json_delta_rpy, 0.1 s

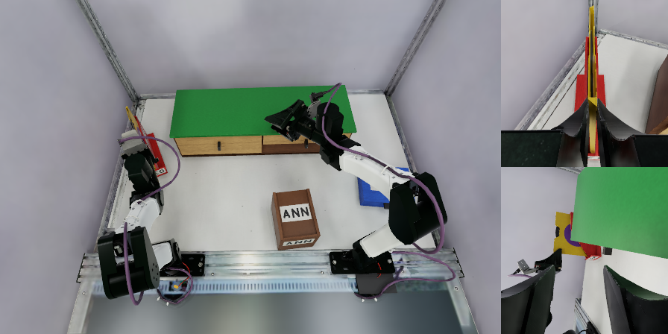R 387 -27 257, 69 70 -18, 12 -37 -92, 52. L 353 419 185, 91 41 -5, 41 -91 3, 8. Camera -178 35 956, 50 1 -87, -1 -100 -2

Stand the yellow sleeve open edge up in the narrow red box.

{"right": {"grip": 0.56}, "left": {"position": {"x": -0.2, "y": 0.2, "z": -2.6}, "rotation": {"roll": 0.0, "pitch": 0.2, "yaw": 0.1}, "grip": 0.00}}
